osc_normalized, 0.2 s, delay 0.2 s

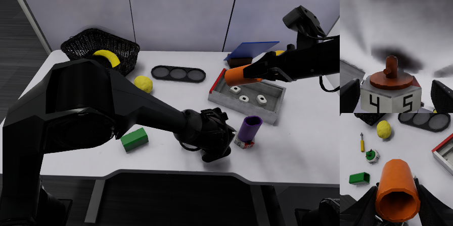R 265 -153 248, 45 63 -64, 46 -77 -44, 42. L 288 -55 34, 74 0 -68, -27 92 -29, 78. Camera -93 16 536, 63 4 -77, 5 -100 -1

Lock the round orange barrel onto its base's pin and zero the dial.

[0.000, 0.000, 0.000, 0.000, 0.000, 0.000, 1.00, 0.001, 0.002, 0.001, 0.000, 0.000, 0.000, -0.57]
